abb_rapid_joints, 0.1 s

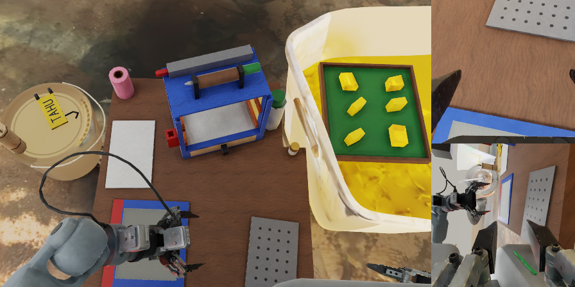R joints -147 17 58 102 91 -19 -64, 185 -249 134, 28 93 -23, 15 -28 -95, 31. L joints 102 -36 -37 -131 -7 18 52, 234 115 96, 18 -69 -71, -98 -18 -7, 101. Camera 94 79 969, 40 1 -92, 4 -100 0
T_ROB_R: MoveAbsJ [-146.9,16.7,57.8,101.9,90.7,-19.4,-64.0], vmax, fine, tool0;
T_ROB_R: g_MoveTo 31.0;
T_ROB_L: MoveAbsJ [102.2,-35.8,-36.9,-130.9,-6.8,18.2,52.0], vmax, fine, tool0;
T_ROB_L: g_MoveTo 101.4;

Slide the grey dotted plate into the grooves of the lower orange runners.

T_ROB_R: MoveAbsJ [-138.0,8.2,37.3,101.0,103.7,-12.6,-60.5], vmax, fine, tool0;
T_ROB_R: g_MoveTo 30.3;
T_ROB_L: MoveAbsJ [82.9,-36.4,-15.1,-128.6,0.3,25.2,55.1], vmax, fine, tool0;
